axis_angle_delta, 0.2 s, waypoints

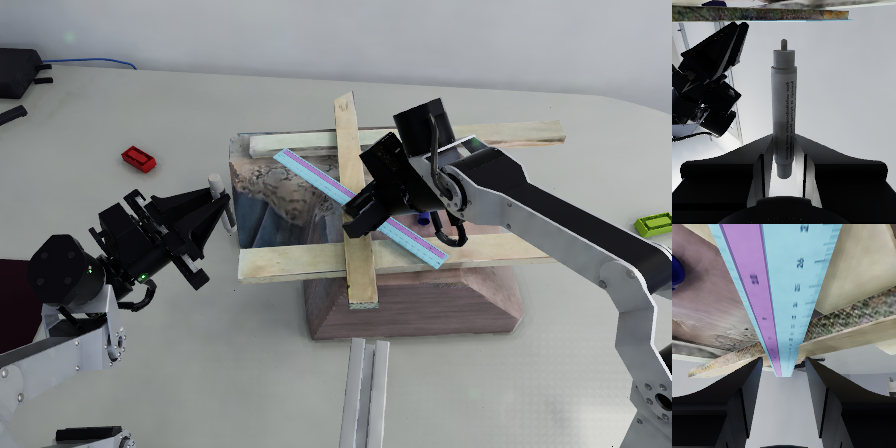R 378 25 205, 42 57 -71, -81 59 0, 41. L 301 196 281, 70 -68 19, 70 72 1, 16. Camera -113 4 777, 61 6 -79, 10 -99 0

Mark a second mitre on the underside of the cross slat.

right position: 0.1 0.0 0.3; rotation: 0.61 -0.51 -0.61 0.3; gripper: 4.1
left position: 0.0 0.0 0.0; gripper: 0.0
